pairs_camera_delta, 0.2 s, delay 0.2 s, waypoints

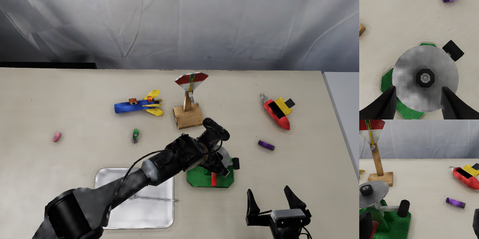R 241 199 745, -12 -73 68, 99 -6 11, 98. L 88 103 807, 34 14 93, 72 60 -35, 42. Camera 926, 4 -48 -88

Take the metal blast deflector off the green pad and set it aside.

L: position x=+4 y=+4 z=-1 rotation rx=-0.5 ry=+0.4 rz=+0.3 grip=-1
